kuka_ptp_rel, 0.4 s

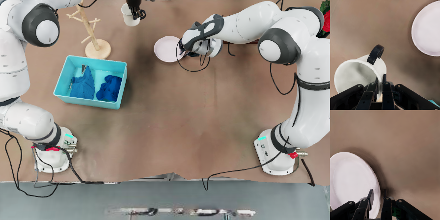R joints 37 36 4 -115 46 169 20, 518 -98 21, 16 37 -91, -37 -84 -41, 22. L joints -18 35 -20 -84 23 119 13, 631 171 182, 13 9 -99, -83 -53 -15, 8. Camera -282 10 1094, 39 0 -92, 1 -100 1

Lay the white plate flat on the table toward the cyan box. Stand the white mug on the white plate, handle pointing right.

R: PTP_REL {A1 0.04, A2 -0.07, A3 -0.02, A4 -0.01, A5 0.02, A6 0.00, A7 0.01}
L: PTP_REL {A1 0.12, A2 -0.15, A3 -0.06, A4 -0.31, A5 -0.01, A6 0.14, A7 0.01}
L: GRIP(0.4)
